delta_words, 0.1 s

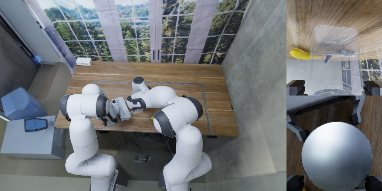R -44 1103 611, 1 100 0, -11 0 99, 78. L -120 1144 593, 88 26 40, -41 1 91, 78. Camera 1235, -1 86 52, 100 2 0

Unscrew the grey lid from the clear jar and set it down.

R left 3 down 4 away 3 tipaway 0 L left 1 up 4 near 1 tipaway 0
